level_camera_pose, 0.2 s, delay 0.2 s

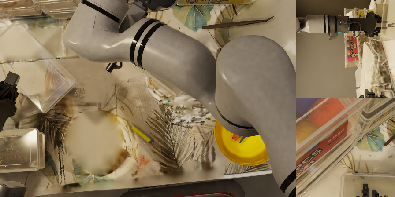R -81 818 222, 9 99 13, 81 0 -58, 16. L -310 716 152, 38 3 92, -1 100 -3, 2. Camera 856, -10 98 15, 100 10 0
R480705305509599513581500442016 L423679288538503592499600497002

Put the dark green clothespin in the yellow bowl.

R479708305509599512581500442017 L422679288538503592499600497000
